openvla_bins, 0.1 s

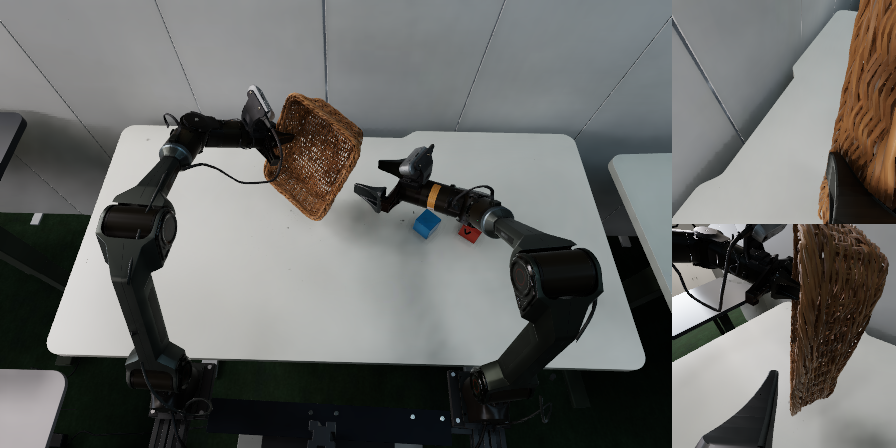R 79 -102 871, -85 -32 42, 53 -55 64, 98. L -114 -207 941, 74 -12 66, 45 82 -36, 12. Camera 970, 0 -48 -88

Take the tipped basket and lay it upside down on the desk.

127 127 129 128 128 128 255 128 128 128 128 128 128 0
